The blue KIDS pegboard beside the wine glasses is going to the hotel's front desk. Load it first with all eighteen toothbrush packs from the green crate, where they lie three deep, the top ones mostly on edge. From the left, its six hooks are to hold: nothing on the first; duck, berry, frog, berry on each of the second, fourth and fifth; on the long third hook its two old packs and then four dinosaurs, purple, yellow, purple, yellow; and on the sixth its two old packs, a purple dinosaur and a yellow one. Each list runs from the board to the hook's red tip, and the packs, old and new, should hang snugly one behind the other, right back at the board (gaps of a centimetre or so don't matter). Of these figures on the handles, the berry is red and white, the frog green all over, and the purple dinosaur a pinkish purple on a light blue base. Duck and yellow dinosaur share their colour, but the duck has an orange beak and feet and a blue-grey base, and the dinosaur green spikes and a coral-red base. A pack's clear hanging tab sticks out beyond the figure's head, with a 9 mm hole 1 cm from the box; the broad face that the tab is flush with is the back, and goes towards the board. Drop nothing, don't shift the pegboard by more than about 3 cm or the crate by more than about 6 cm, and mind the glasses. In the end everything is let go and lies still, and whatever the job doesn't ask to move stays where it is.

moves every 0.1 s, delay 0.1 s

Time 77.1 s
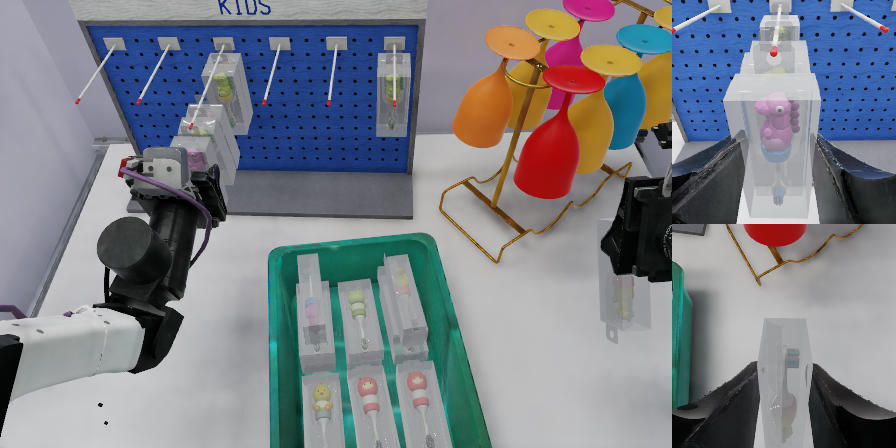C550 R575619350495553584600501505030 L446624392507477597600500493047

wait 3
L501499502
L501499505
L501499506
L501500505
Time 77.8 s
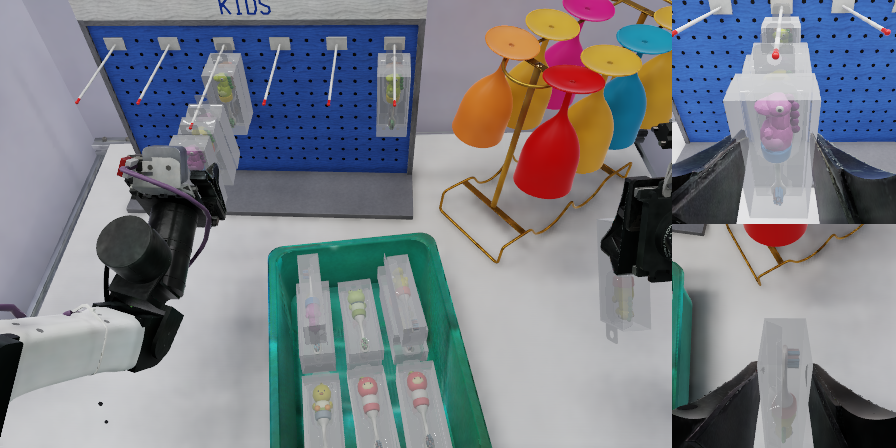C550 R575619350495553584600501505030 L446623393507477597600500493047

L501500502
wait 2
L501500505
L502500509
L502500514
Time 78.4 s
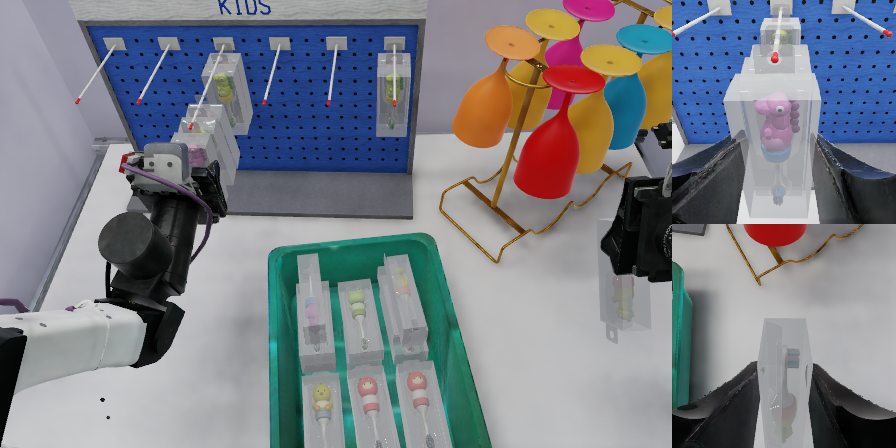C550 R575619350495553584600501505030 L447623394507477597600500493047

L501500515
L500500514
L500500512
L500500510
